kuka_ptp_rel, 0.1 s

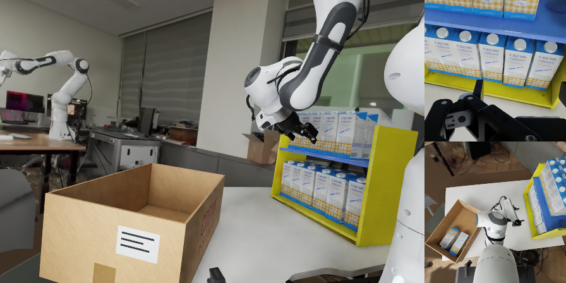R joints 5 2 -7 -137 -81 124 -49, 531 -186 347, 26 -83 -49, -96 -30 0, 87. Camera -176 382 359, 96 -29 -7, -28 -95 12

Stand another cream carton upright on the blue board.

PTP_REL {A1 0.34, A2 -1.37, A3 0.37, A4 -1.16, A5 1.38, A6 1.33, A7 -1.11}
GRIP(87.8)
